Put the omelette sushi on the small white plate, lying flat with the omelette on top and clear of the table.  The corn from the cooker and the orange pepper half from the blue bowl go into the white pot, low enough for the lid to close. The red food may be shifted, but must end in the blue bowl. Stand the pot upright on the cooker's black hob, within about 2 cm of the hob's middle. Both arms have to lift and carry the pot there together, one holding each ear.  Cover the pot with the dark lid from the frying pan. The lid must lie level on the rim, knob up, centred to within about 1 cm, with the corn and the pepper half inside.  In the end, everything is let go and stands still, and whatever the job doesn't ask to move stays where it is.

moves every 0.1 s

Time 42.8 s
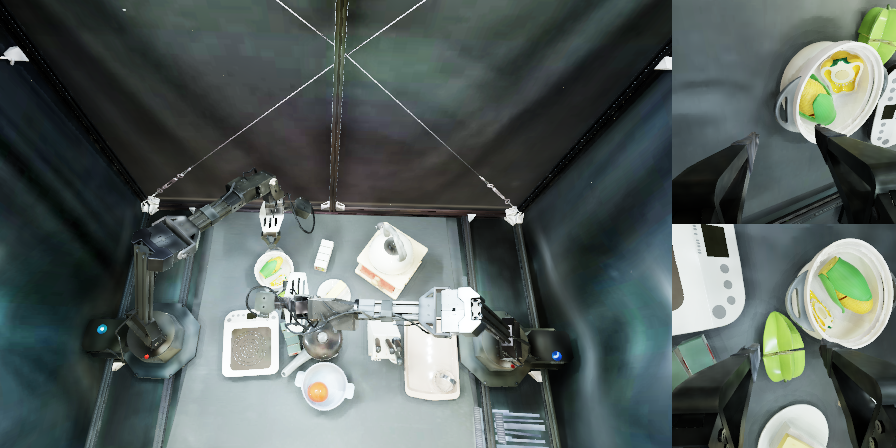C565 R474789325457583534504464593046 L463789366502592462506462408043

R491497504499499503500 L502498498
R491496503499500504500 L502498498
R491495503499500504500 L502498498
R492494502499500504500 L502498498
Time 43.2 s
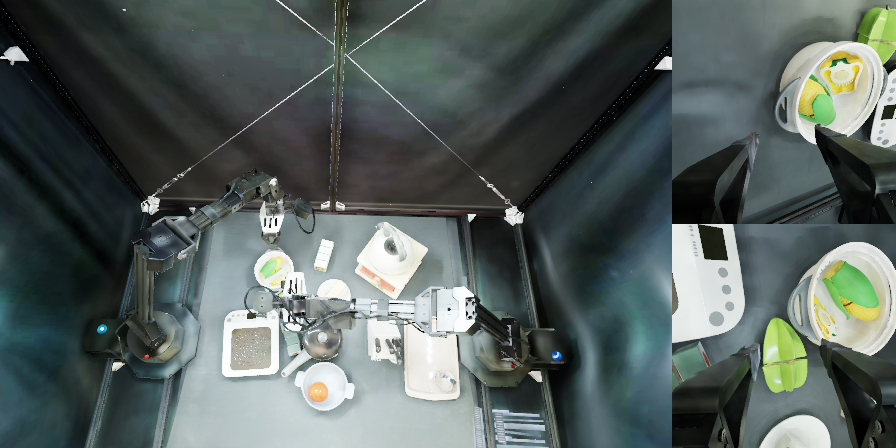C565 R472792326456583534504464593046 L463789366501592462506462408043

R493493504499500503500 L502498499
R493493503499500503500
R493493502499500503500
R494494502499500503500
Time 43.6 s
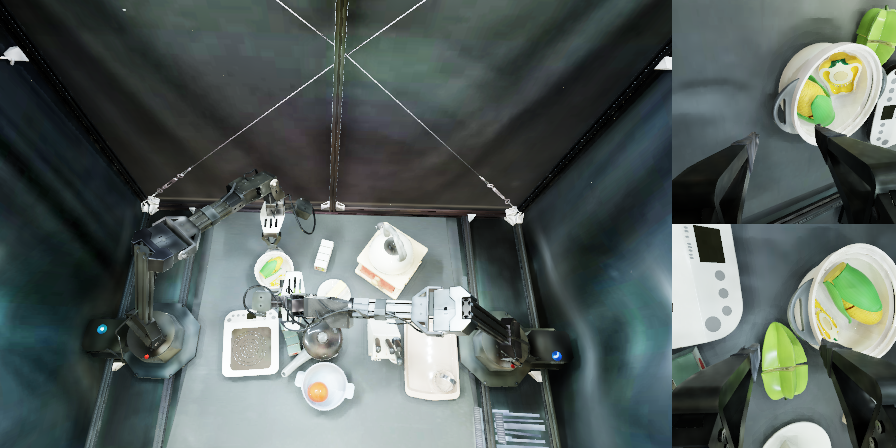C565 R471794326456584534503464593046 L464789366501592462506462408043

R494492502499500504500
R495489501499500504500
R495488501499500504500
R496488501499501503500
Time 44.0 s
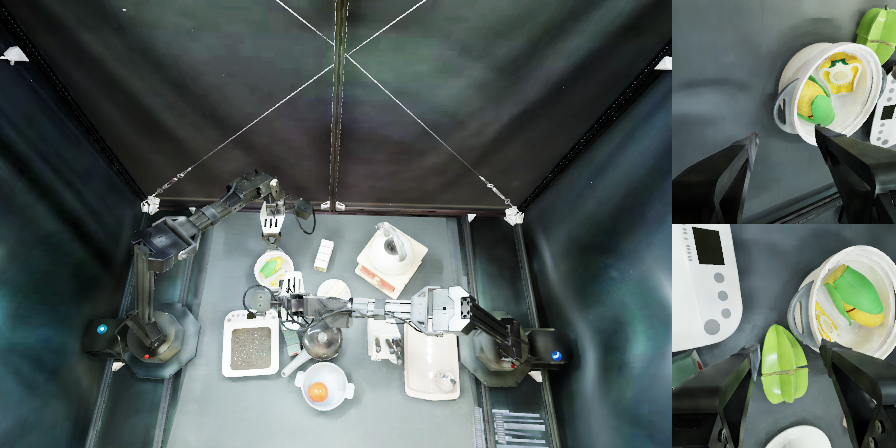C565 R471794327456583534503464593046 L464789366501592462506462408043

R496488501499501503500
R496488501499500503500
R497489500
R498491501
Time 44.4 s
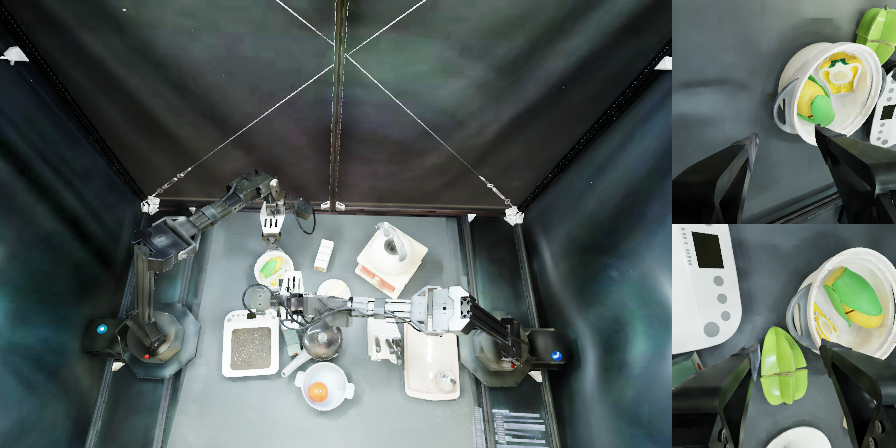C565 R470794327455583533504465594046 L464789366501592461506461408043

R498491500
R498491499
R498492499
R499494499
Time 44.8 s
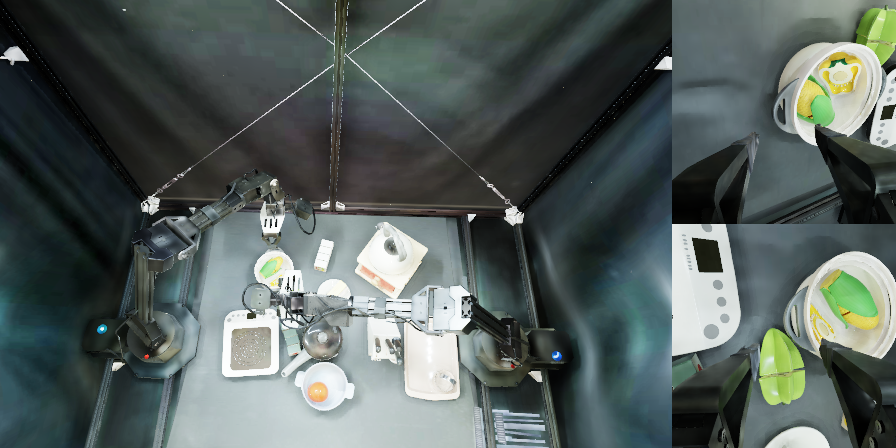C565 R470792327454583533504465594046 L464789366501592461506461408043

R500497499
hold
hold
hold
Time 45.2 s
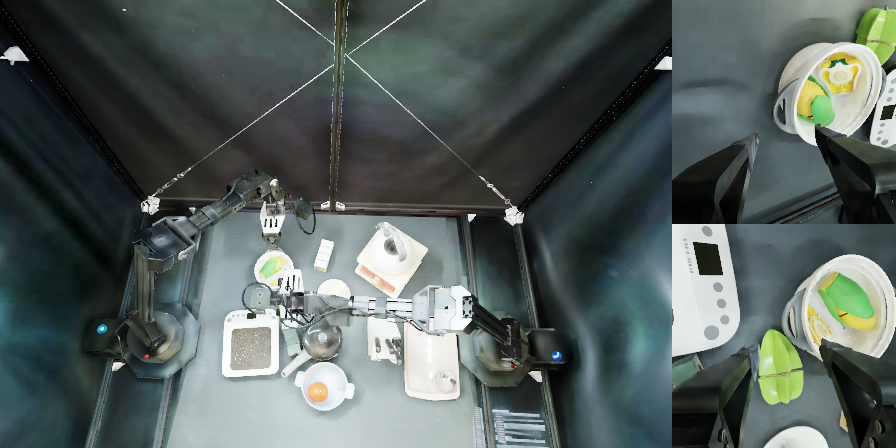C565 R470791327454582533505465594046 L464789366501592462506462408043

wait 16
R496499504 L500506498
R493496507 L499512494
R490503510 L498516493
R490512511 L498516491
